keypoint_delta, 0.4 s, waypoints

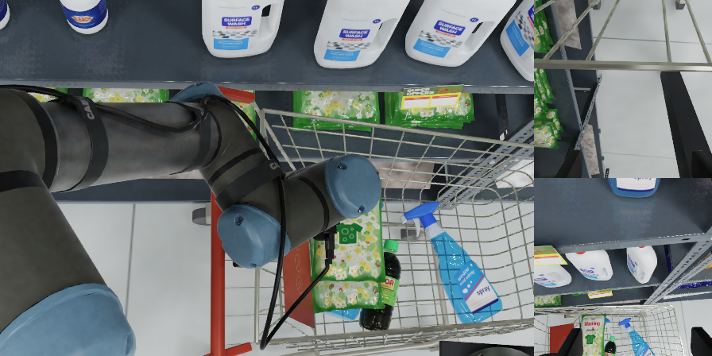R 480 600 352, 3 89 45, 100 0 -6, 88. L 24 1076 245, -45 89 4, 2 6 -100, 87. Camera 717, 8 96 28, 100 -8 0

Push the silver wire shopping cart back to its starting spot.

L438501499500499495500499504
